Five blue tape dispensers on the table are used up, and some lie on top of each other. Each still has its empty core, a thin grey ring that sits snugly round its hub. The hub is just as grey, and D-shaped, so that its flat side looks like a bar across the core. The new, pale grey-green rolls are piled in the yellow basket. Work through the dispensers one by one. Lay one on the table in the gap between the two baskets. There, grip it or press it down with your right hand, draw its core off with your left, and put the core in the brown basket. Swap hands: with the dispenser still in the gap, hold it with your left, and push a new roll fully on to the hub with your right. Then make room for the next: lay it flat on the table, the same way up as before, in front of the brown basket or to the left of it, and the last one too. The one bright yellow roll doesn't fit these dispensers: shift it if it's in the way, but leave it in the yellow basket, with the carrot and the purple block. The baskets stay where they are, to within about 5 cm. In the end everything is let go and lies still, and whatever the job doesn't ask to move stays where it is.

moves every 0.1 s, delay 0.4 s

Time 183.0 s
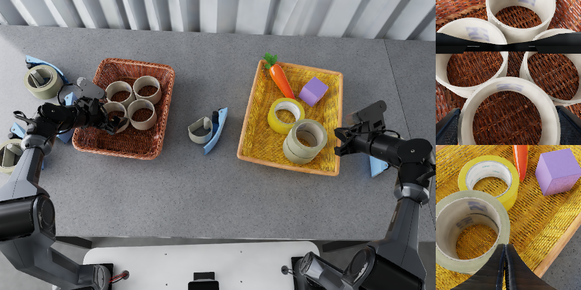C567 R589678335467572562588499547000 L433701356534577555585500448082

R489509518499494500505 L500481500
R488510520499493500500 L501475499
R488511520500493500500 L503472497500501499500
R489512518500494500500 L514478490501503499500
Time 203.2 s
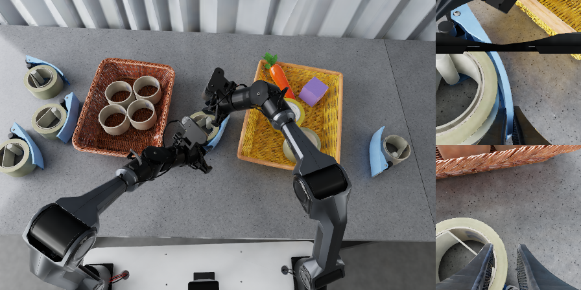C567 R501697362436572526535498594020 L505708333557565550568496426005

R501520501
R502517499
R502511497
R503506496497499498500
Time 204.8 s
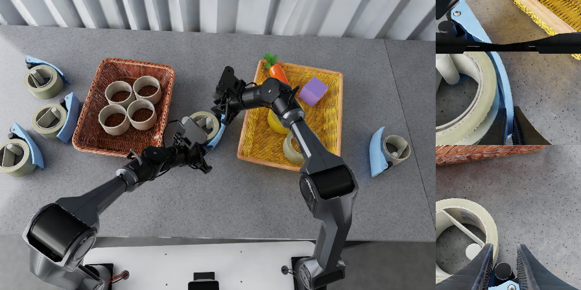C567 R507697362436573525535498594020 L504708333557565550568496426005

hold
hold
hold
hold
R511497499500506500500
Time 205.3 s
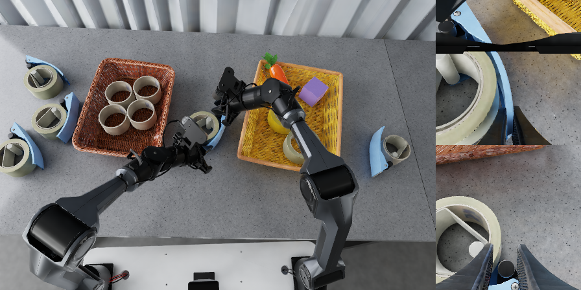C567 R508697362436573524534499594020 L504708333557565550568496426005

R522496497499512499500
R533494498499519498500 L499489504502498500495
R540493500500523498500 L498479509504497500496
R543495501500525498500 L494466512506497498495
R544496501500525498500 L491454514508498496496
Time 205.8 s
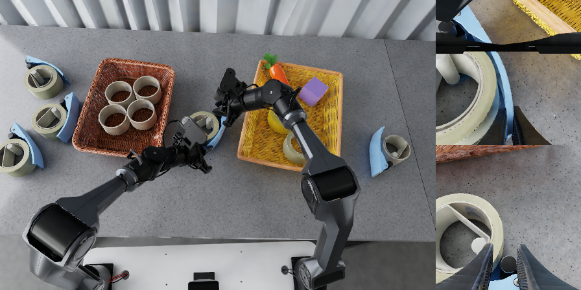C567 R509697360437574525537500593020 L504708333557565550568496426005

R543498502500524497500 L487446509509498495495
R543499502500524497500 L483444504509498494495
R543500502500524497500 L478449496507496495496
R544501502500524497500 L474455491506495496496
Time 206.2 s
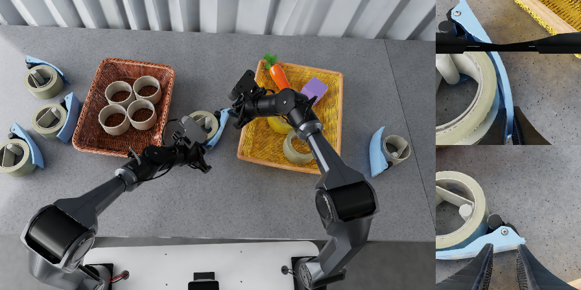C567 R524694358448576539561501580020 L503705334556565551568499426005

R544501503501523497500 L471462488504492497496
R544501504501523497500 L469466487503491498496
R543502504502522497500 L467470487503489498496
R543502504502522497500 L465472487503488498496
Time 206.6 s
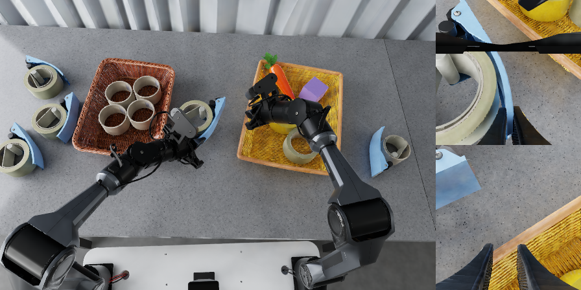C567 R536693357459578547577502564020 L498692332559560554567501426005

R543501505502521497500 L464474489504486498496
R543501505502521496500 L463475491504485498496
R542501505502521496500 L462476493505484498495
R541502505502520496500 L461477494505483498496
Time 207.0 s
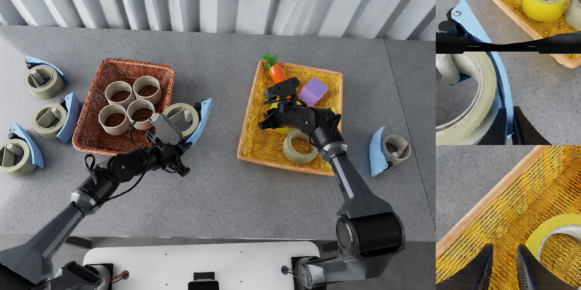C567 R551693355475580554592503539020 L488684322555561557571501430005

R541502505502519496500 L461478495505481498496
R541502505502519496500 L461479497506481498496
R541502504502518495500 L462480498507480498496
R540502503501518495500 L463481499507481498496
